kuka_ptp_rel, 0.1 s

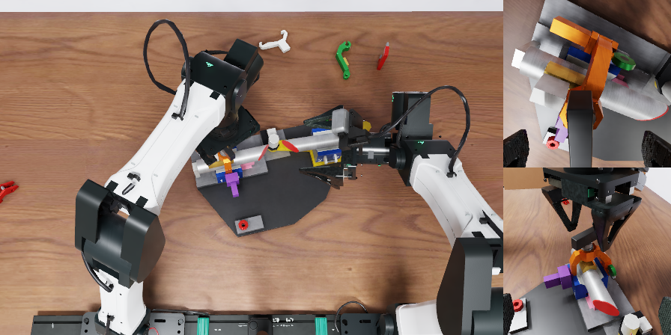R joints 1 94 55 -20 -75 -56, 326 -81 192, 12 97 -23, 99 -13 -2, 94. L joints -27 116 107 -81 1 -65, 344 73 150, 0 0 -100, 61 -79 0, 73. Camera 41 24 908, 32 0 -95, 0 -100 0

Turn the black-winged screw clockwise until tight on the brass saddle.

R: GRIP(95.0)
L: PTP_REL {A1 0.06, A2 -0.26, A3 -0.50, A4 0.25, A5 0.04, A6 -0.21}
L: GRIP(69.9)
